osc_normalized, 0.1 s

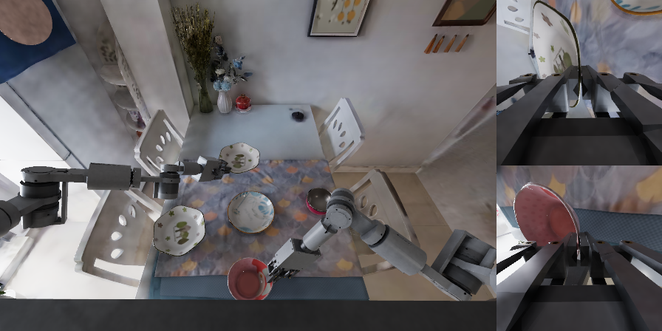R 284 -73 108, -18 41 -89, 1 -91 -42, 4. L 727 104 133, 57 -41 -71, -58 42 -70, 4. Base. Camera 106 -3 888, 65 1 -76, 1 -100 -1

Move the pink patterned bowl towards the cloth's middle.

[0.003, 0.004, -0.004, 0.005, -0.004, 0.004, 1.00, 0.000, 0.000, 0.000, 0.000, 0.000, 0.000, 1.00, 0.000, 0.000, 0.000]
